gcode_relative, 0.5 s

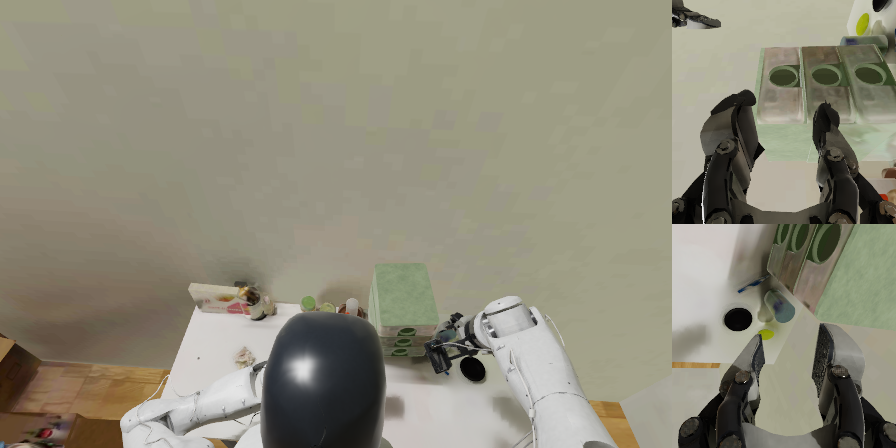R 348 -310 355, 33 22 -92, 82 41 39, 42. L 322 -98 244, 29 -96 0, 1 1 -100, 44. Camera -76 -33 1198, 69 4 -72, 6 -100 1

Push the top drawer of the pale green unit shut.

T1 G91 G1 X0.0 Y0.0 Z0.0 A0.0 B0.0 C0.0 S43.4
T2 G91 G1 X-0.6 Y2.3 Z-0.1 A0.0 B0.0 C0.0 S45.0
